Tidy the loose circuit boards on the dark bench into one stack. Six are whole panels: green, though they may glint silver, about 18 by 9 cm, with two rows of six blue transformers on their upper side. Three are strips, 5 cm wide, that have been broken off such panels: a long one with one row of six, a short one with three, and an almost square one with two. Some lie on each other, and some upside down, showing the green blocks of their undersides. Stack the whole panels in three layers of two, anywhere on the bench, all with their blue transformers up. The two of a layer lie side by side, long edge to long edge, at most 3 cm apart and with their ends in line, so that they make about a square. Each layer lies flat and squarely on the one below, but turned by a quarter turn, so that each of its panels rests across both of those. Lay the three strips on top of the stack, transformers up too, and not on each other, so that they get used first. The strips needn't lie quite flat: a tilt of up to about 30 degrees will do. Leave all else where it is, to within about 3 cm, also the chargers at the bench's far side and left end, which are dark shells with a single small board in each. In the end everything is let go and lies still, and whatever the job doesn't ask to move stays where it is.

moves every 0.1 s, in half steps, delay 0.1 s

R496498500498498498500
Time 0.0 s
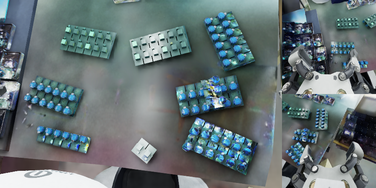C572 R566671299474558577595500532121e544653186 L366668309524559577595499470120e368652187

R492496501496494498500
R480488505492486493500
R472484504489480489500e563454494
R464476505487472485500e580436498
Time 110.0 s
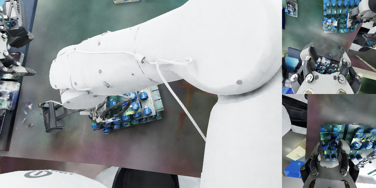C572 R443681286481598496475499597055e516571278 L411647312544589510524499403072e329573252

R502506502500500498516
R504502502500500500514
R504502504
R504502502
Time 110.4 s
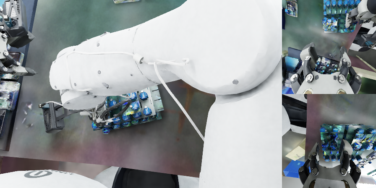C572 R442681286481598497475499597070e515571278 L411647312544589510524499403072e329573252

hold
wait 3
R500492500
R500482500
R504460504
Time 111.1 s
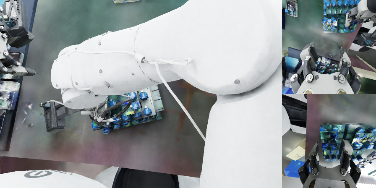C572 R443681286481598496475499597070e516570278 L411647312544589510524499403072e329573252

R508446505500502502500
R523436520499504510500
R538434527499504514500
R549444538499506516500
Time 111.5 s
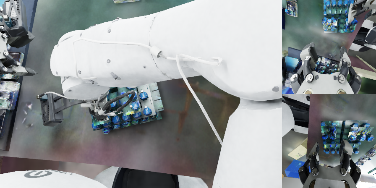C572 R447671288478597495477499597070e524566275 L411647312544589510524499403072e329573252

R552458536499506518500e588502470
R554466536499508516500e584510470
R552468532497508518500
R552466534497508518500
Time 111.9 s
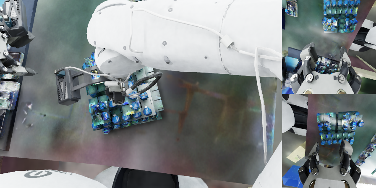C572 R457662296466594495481498598070e540566269 L411647312544589510524499403072e329573252

R550470534497508516500
R530480526499506510500
R525484522499504508500
R523482518499502508500
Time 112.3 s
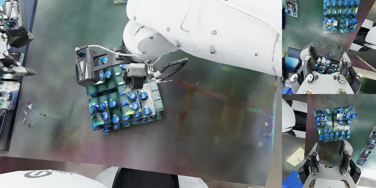C572 R465657301457590494485499599070e551568263 L411647312544589510524499403072e329573252

R525482522499504508500
R519486515500504506500
R517490513500504506500
R513490511
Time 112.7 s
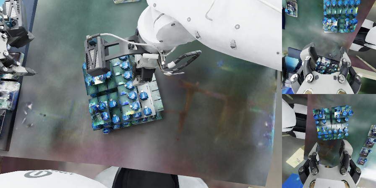C572 R469654304453588495487499599070e555569261 L411647312544589510524499403072e329573252

R508494507
R504496504
R506494506500500504500
R509492509
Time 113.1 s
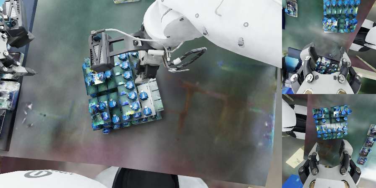C572 R471653305451587494487499599070e556569260 L411647312544589510524499403072e329573252

R509494509500502504500
R506494504
R504496504
hold
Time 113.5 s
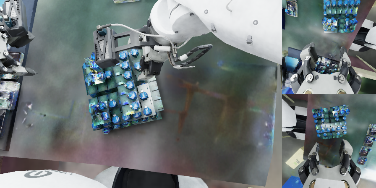C572 R473652306449586494488499599070e557570259 L411647312544589510524499403072e329573252

hold
hold
hold
hold
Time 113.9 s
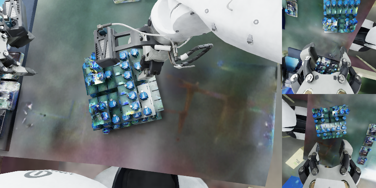C572 R473652307449586494488499599070e558570259 L411647312544589510524499403072e329573252

hold
hold
hold
hold
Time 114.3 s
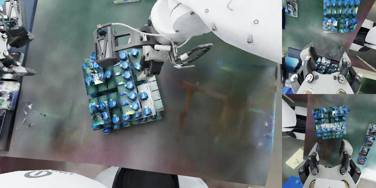C572 R473652307449586494488499599070e558570259 L411647312544589510524499403072e329573252

hold
hold
hold
hold
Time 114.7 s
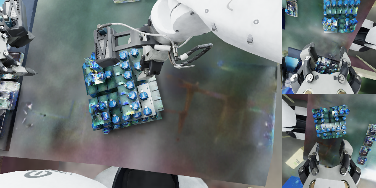C572 R473652307449586494488499599070e558570259 L411647312544589510524499403072e329573252

done
